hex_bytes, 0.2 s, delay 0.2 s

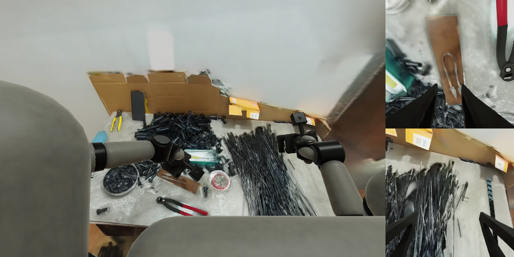R 405 535 454, 13 66 74, 98 -20 1, 89. L -49 633 353, 1 100 1, -57 1 -82, 33. Base. Camera 700, 1 72 69, 100 -2 0

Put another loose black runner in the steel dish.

80080080080080080001799376480380880CB559EB800800800
